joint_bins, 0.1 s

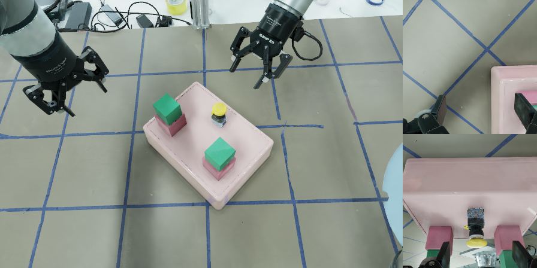R joints 90 -56 64 -67 -61 37, 586 -108 214, -47 48 -74, -71 -70 0, 75. L joints -89 -92 -97 -81 90 -43, 502 247 272, 0 0 -100, 69 -72 0, 80. Camera 223 -15 692, 41 3 -91, -2 -100 -5

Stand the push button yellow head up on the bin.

done
